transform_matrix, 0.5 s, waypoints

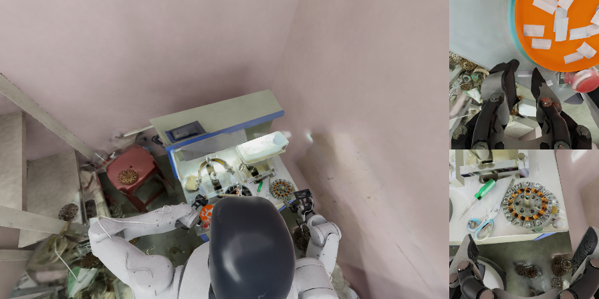R 352 -346 153, 78 21 -59, 27 -96 1, 121. L 261 187 12, 9 -6 -99, -55 -84 0, 14. Camera 71 47 1184, 48 -1 -88, 1 -100 2
right matrix: 0.570 0.267 0.777 0.352 0.167 -0.964 0.209 -0.346 0.804 0.011 -0.594 0.153; gripper: 0.121
left matrix: 0.833 -0.546 0.091 0.261 -0.542 -0.838 -0.060 0.187 0.109 0.001 -0.994 0.012; gripper: 0.014

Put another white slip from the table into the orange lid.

left matrix: 0.567 -0.807 0.166 0.273 -0.764 -0.590 -0.262 0.153 0.309 0.022 -0.951 0.043; gripper: 0.000
